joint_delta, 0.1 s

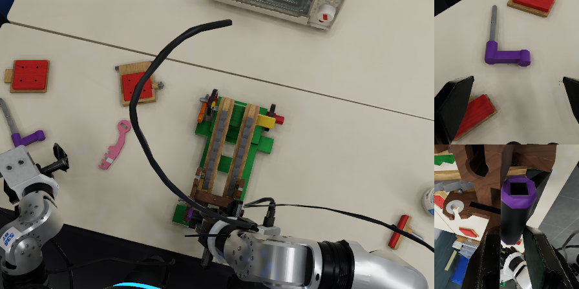R joints -99 -60 53 -43 -73 -72 14, 193 -4 141, 26 49 -83, -96 2 -29, 17. L joints -3 28 37 -38 -72 64 62, 241 334 50, 65 53 -55, 63 -77 1, 81. Camera 143 -40 808, 25 6 -97, 23 -97 0

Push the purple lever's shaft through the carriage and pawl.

R500501502503499500502483 L502504500505513494495501
